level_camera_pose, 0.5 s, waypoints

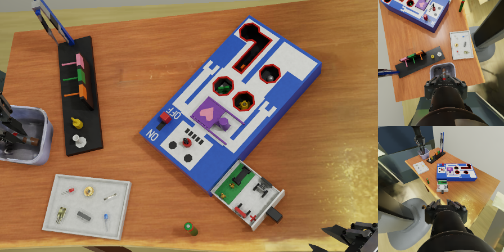R 33 737 124, -43 81 40, 68 1 73, 25. L -464 809 333, 17 98 -5, -25 -1 -97, 13. Camera 850, -18 91 37, 98 19 0
R508684281457581540568501573025 L384702333517598495475499403013

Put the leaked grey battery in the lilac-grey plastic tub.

R508684281457581540568501573026 L384706334517598495475499403000
